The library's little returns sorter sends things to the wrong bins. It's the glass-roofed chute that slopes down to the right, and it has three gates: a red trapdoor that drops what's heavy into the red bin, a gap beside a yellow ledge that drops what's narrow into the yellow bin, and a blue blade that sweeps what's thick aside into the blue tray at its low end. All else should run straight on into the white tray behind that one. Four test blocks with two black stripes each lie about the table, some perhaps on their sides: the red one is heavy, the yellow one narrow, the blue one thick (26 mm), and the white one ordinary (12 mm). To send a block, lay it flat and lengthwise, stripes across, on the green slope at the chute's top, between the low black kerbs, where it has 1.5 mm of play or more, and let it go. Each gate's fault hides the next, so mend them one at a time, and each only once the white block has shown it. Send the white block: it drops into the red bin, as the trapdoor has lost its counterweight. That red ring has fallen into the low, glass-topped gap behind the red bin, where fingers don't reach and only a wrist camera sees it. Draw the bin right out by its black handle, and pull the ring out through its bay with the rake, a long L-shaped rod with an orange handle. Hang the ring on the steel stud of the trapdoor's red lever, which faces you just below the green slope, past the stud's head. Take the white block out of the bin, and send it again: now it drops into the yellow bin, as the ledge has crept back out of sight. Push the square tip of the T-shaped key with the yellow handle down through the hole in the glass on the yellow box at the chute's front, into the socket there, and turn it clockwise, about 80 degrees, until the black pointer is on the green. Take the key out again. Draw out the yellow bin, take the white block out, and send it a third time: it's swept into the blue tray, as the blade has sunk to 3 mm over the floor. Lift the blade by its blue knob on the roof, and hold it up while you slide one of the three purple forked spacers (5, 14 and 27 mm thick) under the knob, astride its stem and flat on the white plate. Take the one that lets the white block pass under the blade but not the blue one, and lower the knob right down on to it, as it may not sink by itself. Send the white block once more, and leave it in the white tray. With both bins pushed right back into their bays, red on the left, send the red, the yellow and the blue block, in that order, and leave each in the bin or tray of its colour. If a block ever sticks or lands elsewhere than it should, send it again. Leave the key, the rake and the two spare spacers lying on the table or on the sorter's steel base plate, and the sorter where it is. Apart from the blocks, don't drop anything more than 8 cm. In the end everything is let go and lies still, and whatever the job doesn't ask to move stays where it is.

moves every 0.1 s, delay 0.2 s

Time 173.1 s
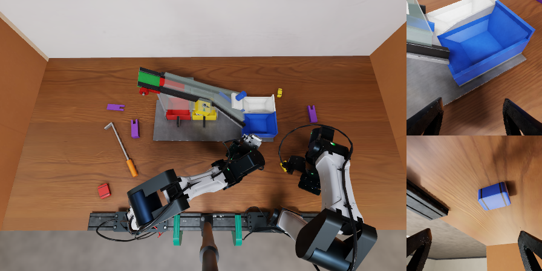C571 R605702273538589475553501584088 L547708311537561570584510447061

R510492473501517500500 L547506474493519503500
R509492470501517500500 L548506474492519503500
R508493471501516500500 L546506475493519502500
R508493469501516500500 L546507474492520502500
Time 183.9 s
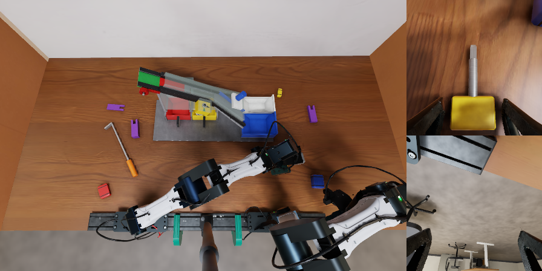C571 R616692234515589457594500533088 L588726296561579510514501401058

R489513538499484501500 L469458501500496499500
R488514532499487501500 L472453502501496497500
R488514529499489501500 L473449504502495496500
R488514529500488500500 L470450503502495496500
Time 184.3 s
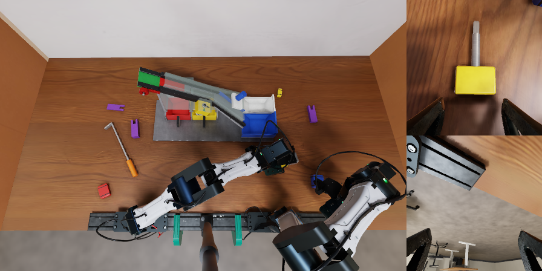C571 R614693246523589461586500551088 L579724295557581509516500401058

R488514530500488500500 L468453502502495496500
R487514529500487500500 L466454503502494496500
R487515529500487501500 L465455503502494496500
R486514527499487501500 L466456503502494496500
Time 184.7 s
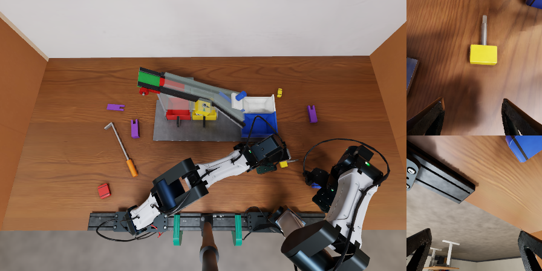C571 R612696256529589465577500564088 L569715296558581512520500402058

R486515525499486501500 L465457502502494497500
R486514525499486500500 L464458502502494497500
R486514523499486500500 L465459502502494497500
R485514521499486501500 L464459502502494497500
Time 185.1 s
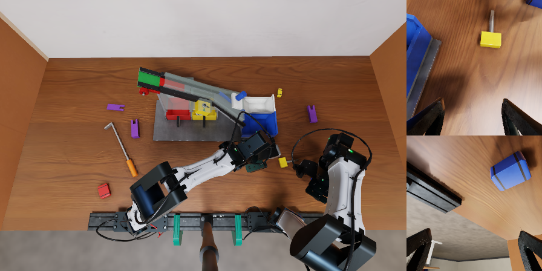C571 R609699267534589470565500576088 L557706297557581515525500403058

R485514520499485501500 L464460501502494497500
R484514519498485501500 L464462501502494497500
R483514517497484501500 L464462501502494497500
R483515516497483501500 L463463500502495497500
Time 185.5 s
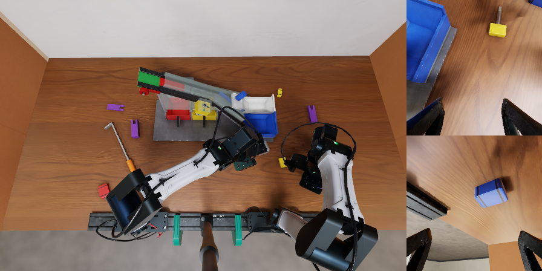C571 R605702275539589477553498585088 L545697298556581518531500405058

R483514515498483501500 L464464500502495497500
R481515514497481500500 L464464499502496497500
R479516515497479500500 L464465498502496497500
R483514509496483500500 L473472498502498497500
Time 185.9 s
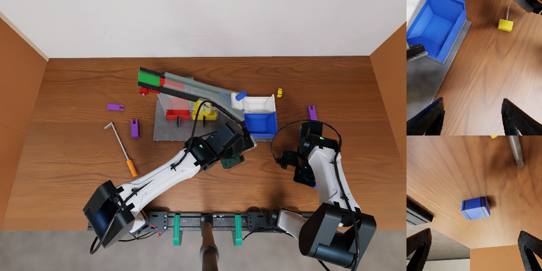C571 R601705283542589485538498592088 L533688299555581522537500407058

R482514509496482500500 L485480497503499497500
R480515510497480500500 L494488495
R484513507497483500500 L496492494
R485512503496484499500 L496491495
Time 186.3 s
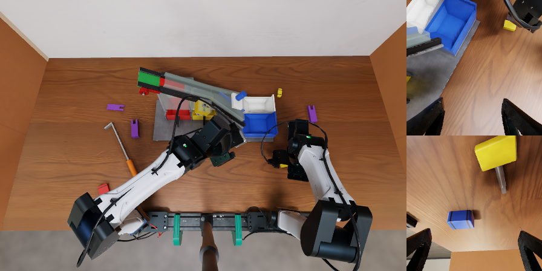C571 R596708288544589491523498597088 L526682300555579525540500409058

R485512504496485499500 L497491495
R485513503496485499500 L497491495
R488511501497488499500 L498492496
R490510500497489499500 L499495497
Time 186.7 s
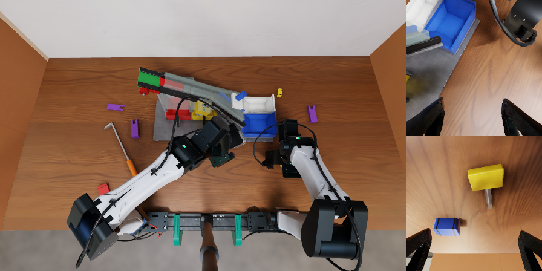C571 R590711293545589500505498600088 L525681300556579525540500408058

R491509500497490499500 L499499498
R491509499497490499500
R491509498497491499500
R491509499497491499500
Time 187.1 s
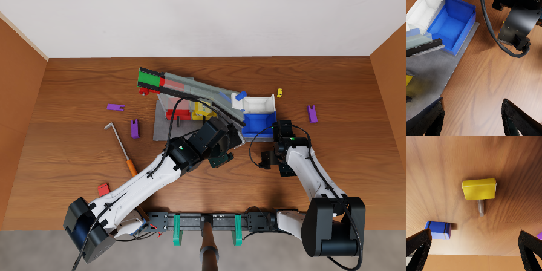C571 R588712295545589504495498600088 L524680299556578526540501408058

R492509498497492499500
R494508497497494499500
R496507495498496499500
R497506495498497499500
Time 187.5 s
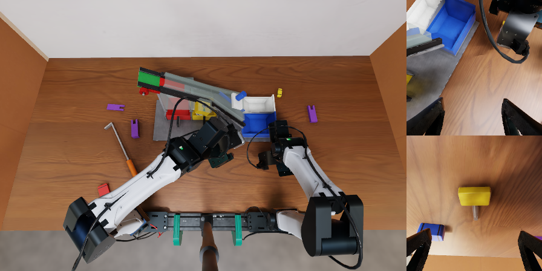C571 R586713296545589506489499599088 L524680299556579525540501408058

R498506495498497499500
R498505495498497499500
R498505495498497499500
R498504496
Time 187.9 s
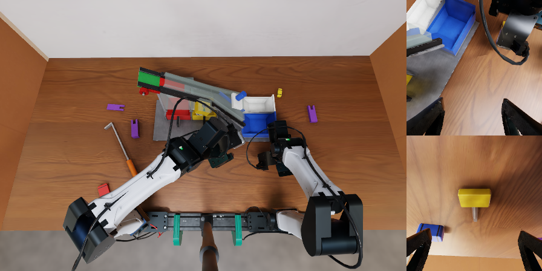C571 R585714296545589506487499599088 L524680299556578526540501408058

R499502498
hold
hold
hold
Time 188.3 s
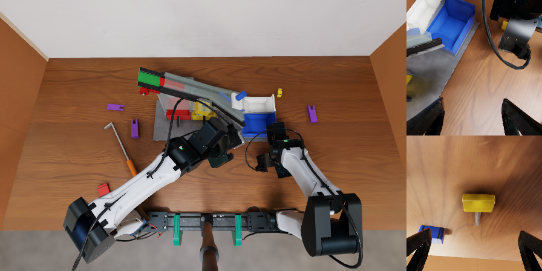C571 R585715295545589506485501599088 L524680299556578526540501408058

hold
R502508502
R503515503501499500500
R503514501
R504513498
R504512500
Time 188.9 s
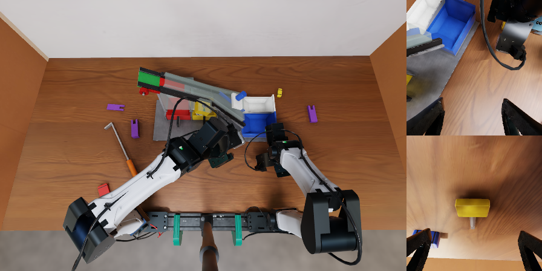C571 R585718296545589508484499599088 L524680299556578526540501408058

R504513499
R504511498
R504508498498501500500
R505507498
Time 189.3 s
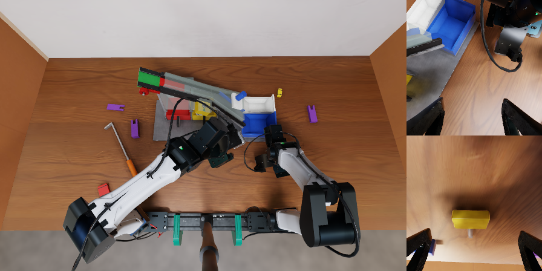C571 R585721297545589509482499598088 L524680299556578526540501408058

R506508498
R506509498
R505508497
R504505497
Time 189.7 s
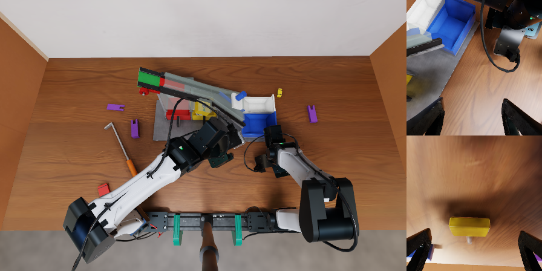C571 R585724297545589509481500598088 L524680299556578526540501408058

R504502497
R504501498
R504501498
R503501499
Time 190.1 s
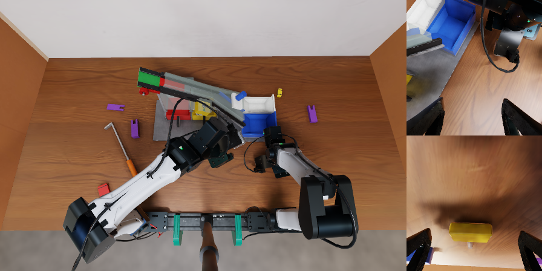C571 R585725297545589508481500598088 L524680299556578526540501408058

hold
hold
hold
hold
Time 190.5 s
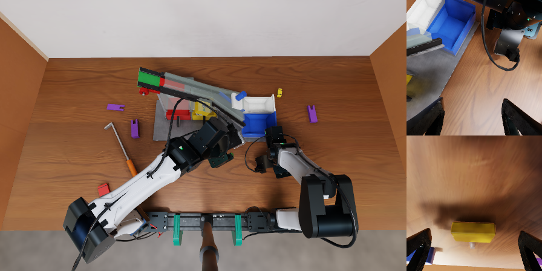C571 R586725296545589507483501599088 L524680299556578526540501408058

R500500500500500500460
R500500500500500500460
R499500500500500500460
R500500500500500500460
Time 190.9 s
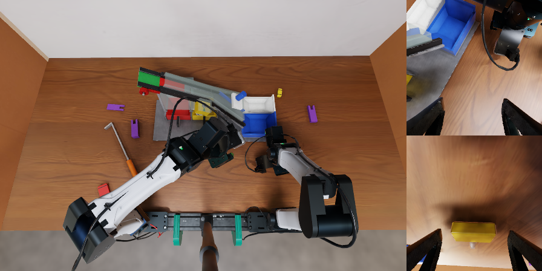C571 R586726296545589507483501599058 L524680299556578526540501408058

R500500500500500500461
R499500500500500500461
R500500500500500500461
hold
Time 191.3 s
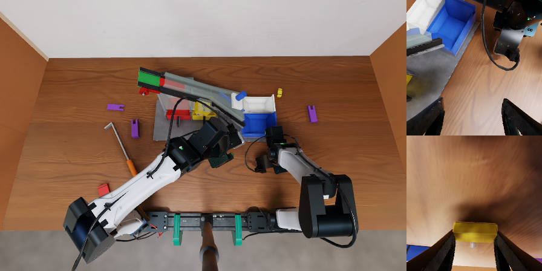C571 R586726296545589507483501599039 L524680299556578526540501408058

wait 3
R499489500 L486500497500497500500
R498478500501500501490 L471500494500495500500
R497475504503500501490 L470499494500494500500
R493471516510502504490 L467498497500493500500
R491470520511503506490 L464501496499492500500
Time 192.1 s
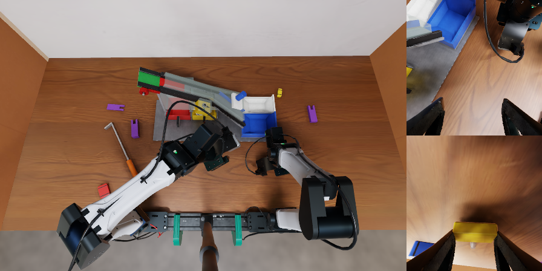C571 R587724293545589502483506598039 L519680297556579526542501409058

R488470518511504508490 L459503494499491500500
R490477517510503507490 L474500497500494500500
R488480517512505509490 L474500497500494500500
R486480516513506511490 L468503496499493500500
